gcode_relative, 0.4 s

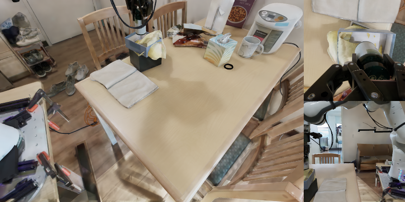R 661 222 268, 1 5 -100, -37 93 4, 50. Camera 349 -429 562, 32 54 -78, 86 -50 0

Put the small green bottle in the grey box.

G91 G1 X4.9 Y8.4 Z-51.1 A-0.1 B0.4 C0.0 S10.0
